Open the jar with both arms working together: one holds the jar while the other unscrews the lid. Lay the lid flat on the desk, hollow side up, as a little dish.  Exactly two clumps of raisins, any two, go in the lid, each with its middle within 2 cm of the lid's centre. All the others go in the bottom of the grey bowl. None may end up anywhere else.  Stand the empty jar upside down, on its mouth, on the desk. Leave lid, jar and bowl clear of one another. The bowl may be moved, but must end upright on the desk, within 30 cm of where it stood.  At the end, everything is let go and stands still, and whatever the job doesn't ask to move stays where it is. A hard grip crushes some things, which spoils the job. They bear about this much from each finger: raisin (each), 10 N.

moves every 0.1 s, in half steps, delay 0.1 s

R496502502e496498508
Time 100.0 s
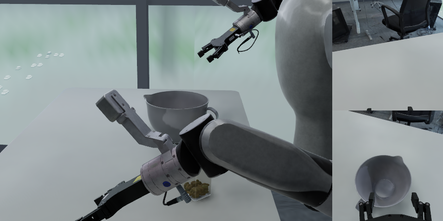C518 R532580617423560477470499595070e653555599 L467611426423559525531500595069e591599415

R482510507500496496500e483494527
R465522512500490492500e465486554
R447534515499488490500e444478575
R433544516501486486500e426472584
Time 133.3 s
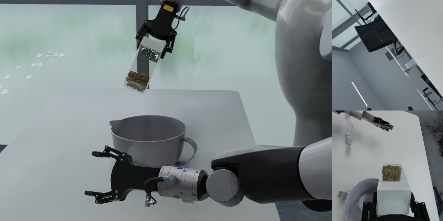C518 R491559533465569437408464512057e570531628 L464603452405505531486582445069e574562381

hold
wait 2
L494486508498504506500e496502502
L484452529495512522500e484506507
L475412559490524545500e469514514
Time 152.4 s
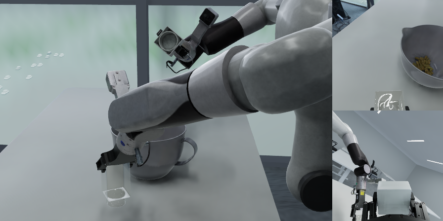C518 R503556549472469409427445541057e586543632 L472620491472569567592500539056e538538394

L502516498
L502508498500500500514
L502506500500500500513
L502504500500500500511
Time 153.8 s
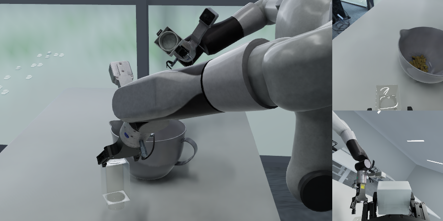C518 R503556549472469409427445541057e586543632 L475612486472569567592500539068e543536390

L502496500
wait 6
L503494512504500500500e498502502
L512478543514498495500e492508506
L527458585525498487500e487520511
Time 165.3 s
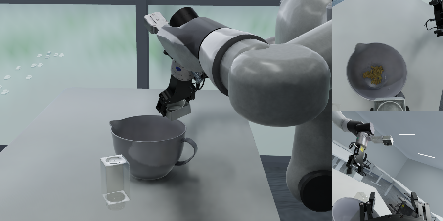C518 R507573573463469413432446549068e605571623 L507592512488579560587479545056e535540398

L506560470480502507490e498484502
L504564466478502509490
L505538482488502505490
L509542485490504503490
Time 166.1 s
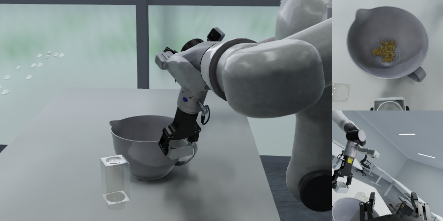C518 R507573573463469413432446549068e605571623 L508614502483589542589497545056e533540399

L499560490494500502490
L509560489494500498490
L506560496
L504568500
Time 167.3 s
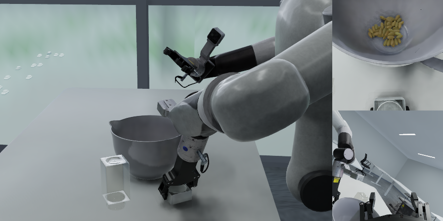C518 R507573573463469413432446549068e605571623 L507642500481590538590500545056e531551404

L502508500500500500514
L504504500500500500513
L504502502500500500511
L504502502
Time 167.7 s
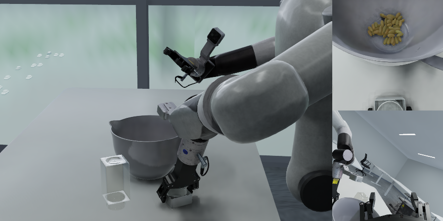C518 R507573573463469413432446549068e605571623 L507644500481591538589501545067e531551404

L504502502
L504502500
hold
L506486496
L507472490
L501454486
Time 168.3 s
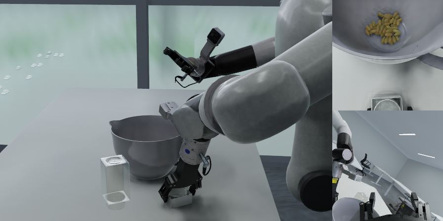C518 R507573573463469413432446549068e605571623 L509642499482591538590500544068e532551404

L499442486
L497424490
L496414492
L492444498
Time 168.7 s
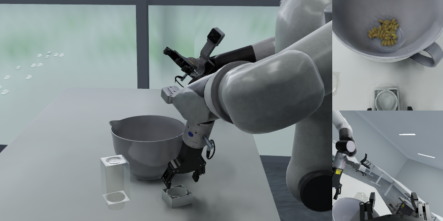C518 R507573573463469413432446549068e605571623 L511630497482591538590499544068e534546400

L492480500
L498496498
L498496498
L498498498
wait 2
L501456520498508498500
L504414538494514498500
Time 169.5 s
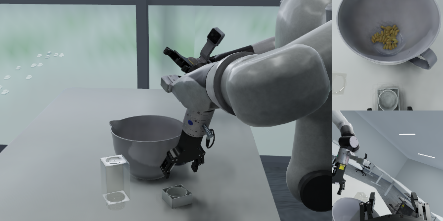C518 R507573573463469413432446549068e605571623 L510624497483591537590499544068e533542400

L500404568494522502473
L504418582492528500473
L504448582490528501483e445426595
L504472578492526500500e455428597
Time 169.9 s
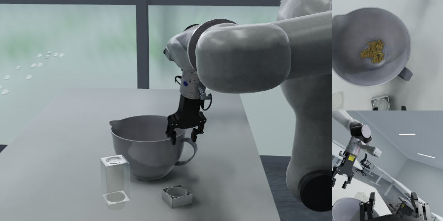C518 R507573573463469413432446549068e605571623 L512608510490593534596499529044e525534411

L501486562490522501500
L500494538494514500500
L502500534496512500500
L502504534494512500500e491456555
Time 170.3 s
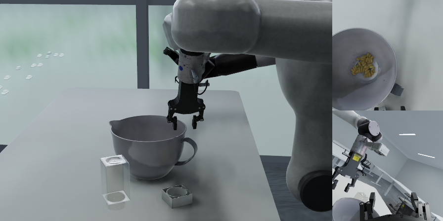C518 R507573573463469413432446549068e605571623 L513605521495595531599500515042e519525426

L506506534496510498500e495446556
L495504522494508502500
L497506518496506502500
L501504516498506500500e504466534
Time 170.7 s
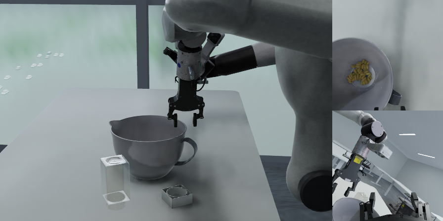C518 R507573573463469413432446549068e605571623 L514606527498596528600500508042e518518435

L501504514498506500500e506456534
L495502512496504502500
L499504512496504500500
L501504512498506500500e506476528
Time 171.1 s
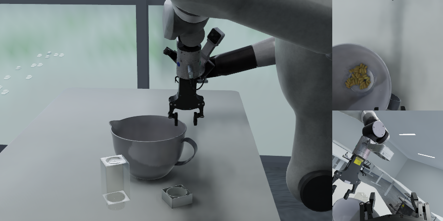C518 R507573573463469413432446549068e605571623 L514606530499596527600500505042e518513440

L500504508e507472524
L494502500
hold
hold
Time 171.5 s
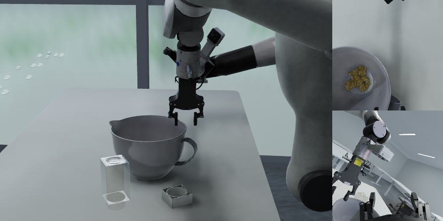C518 R507573573463469413432446549068e605571623 L514606531499596526600500502042e519510444

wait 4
L470508504500498504500
L442518507502496508500
L446520505502496508500
L458534504502496504500
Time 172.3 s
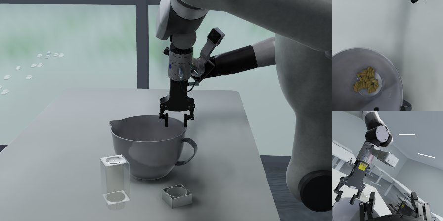C518 R507573573463469413432446549068e605571623 L507608532495596527600504504042e518511445

L460546506502496504500
L466548502500498504500
L482528501
L488524501
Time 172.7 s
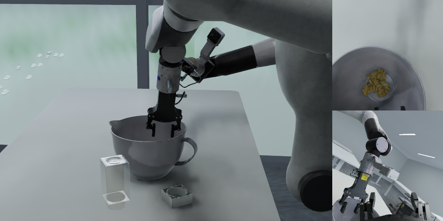C518 R507573573463469413432446549068e605571623 L499616533492596528600507506042e517516447

L486528501500498502500
L488528499
L492522500
L492518500500500502500
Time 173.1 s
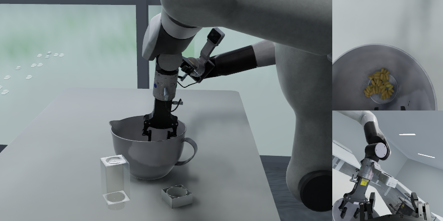C518 R507573573463469413432446549068e605571623 L496620533490595528599508507042e516519448

L494516500e496524496
L494516500e496526494
L494514502
L494512500
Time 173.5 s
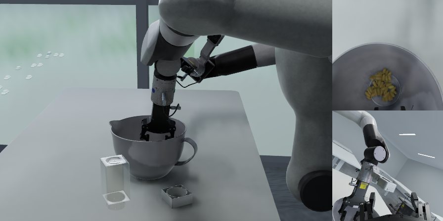C518 R507573573463469413432446549068e605571623 L494623533489595528599509507042e516522448

L494510500
L498508500
L500504500e498510494
Le498510494
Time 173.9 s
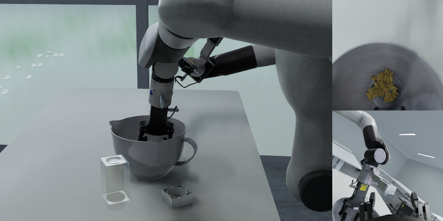C518 R507573573463469413432446549068e605571623 L493625534489595528599509507042e515524448

hold
hold
hold
L498506500500516504495
L496512502498532504495
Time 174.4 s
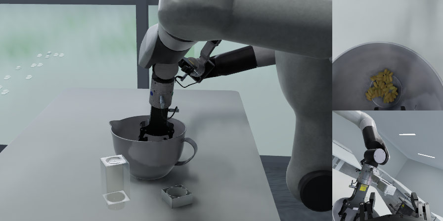C518 R507573573463469413432446549068e605571623 L494625534490595529599509505041e515524448

L494514502494536504495
L490512505494536506495
L492512504494538504495e501502520
L492514502494538504500e499510516
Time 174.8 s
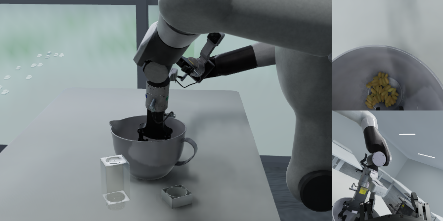C518 R507573573463469413432446549068e605571623 L492628535495596528597512477035e516522453

L496516506496536502500
L498516504494536504500
L494514502494536504500
L494514504496538504500e499522512
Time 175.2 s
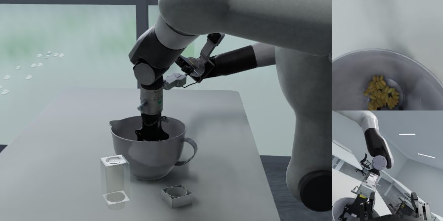C518 R507573573463469413432446549068e605571623 L492631536500597526586513451033e516524457

L492514502496538504500e496530506
L500516508496536500500
L497520510496534504500
L498526508496530504500e501534514
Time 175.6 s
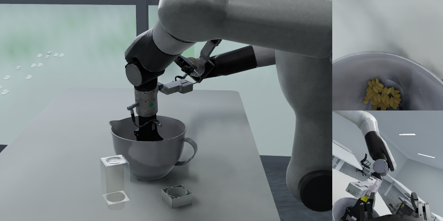C518 R507573573463469413432446549068e605571623 L490633537504597522569514429033e516528460

L502520502496518500500e498536500
L506516508
L502514506
L504516504
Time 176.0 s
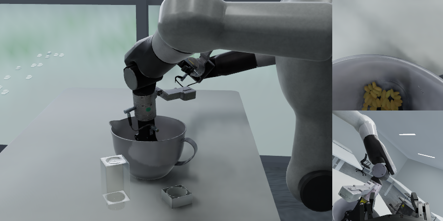C518 R507573573463469413432446549068e605571623 L490637537505598520561513422033e516533462

L504516504e500528492
L502512502e497530488
L504510506
L500512504
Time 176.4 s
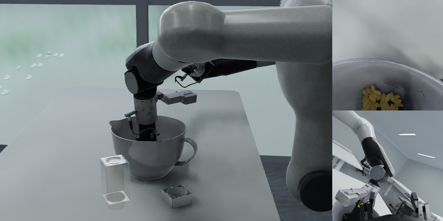C518 R507573573463469413432446549068e605571623 L490640538505598520560513421033e516537461

L502508502
L504504504500502500495
L502502502500502500495e500512494
Le500512492
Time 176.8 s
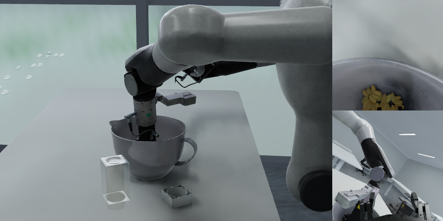C518 R507573573463469413432446549068e605571623 L490641538505598520560513421030e516539462

hold
hold
hold
hold
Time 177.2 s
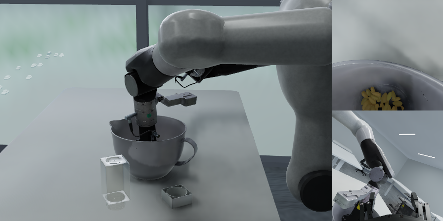C518 R507573573463469413432446549068e605571623 L490641538506598520560512421028e516540461

hold
hold
hold
hold
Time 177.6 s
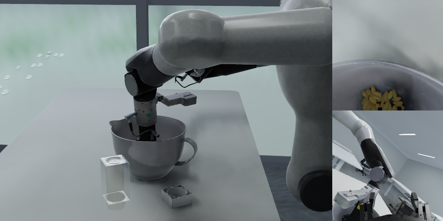C518 R507573573463469413432446549068e605571623 L490641538505598520560513421028e516540461

hold
L500500500500500500505
L500500500500500500505
hold
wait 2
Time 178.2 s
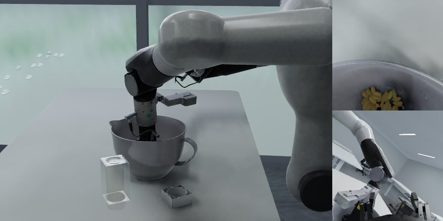C518 R507573573463469413432446549068e605571623 L490641538506598520560513421032e516540461

hold
L500500500500500500495
L500500500500500500495
L500500500500500500494
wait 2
